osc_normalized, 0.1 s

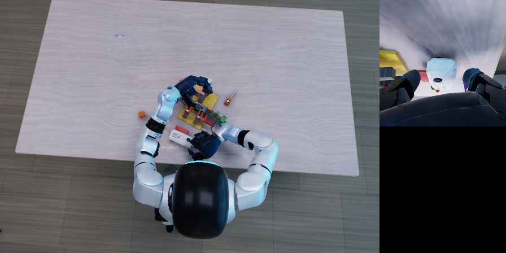R 179 17 41, 29 63 -72, -92 38 -3, 59, tips -21 54 129, -21 124 127, -51 51 54. L 327 -23 194, -42 -79 -44, 88 -47 0, 57, tips 7 48 128, 7 115 135, 43 43 56. Camera 31 27 996, 23 1 -97, 3 -100 0

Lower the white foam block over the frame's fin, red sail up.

[0.000, 0.002, 0.003, 0.000, 0.000, 0.000, -0.36, 0.000, 0.000, 0.000, 0.000, 0.000, 0.000, 0.000, 0.000, 0.000, 0.000, 0.000, 0.000, 0.000, 0.000, 0.000, -0.34, 0.000, 0.000, 0.000, 0.000, 0.000, 0.000, 0.000, 0.000, 0.000]
